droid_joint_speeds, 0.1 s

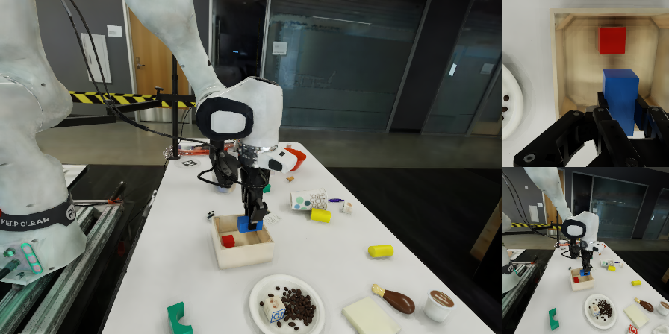R joints -5 6 5 -145 -2 152 -6, 463 0 83, 0 0 -100, -14 99 0, 29. Camera 351 -505 463, 18 90 -40, 98 -16 9

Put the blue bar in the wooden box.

[0.02, 0.19, -0.02, 0.01, -0.05, 0.18, 0.04, 1.00]
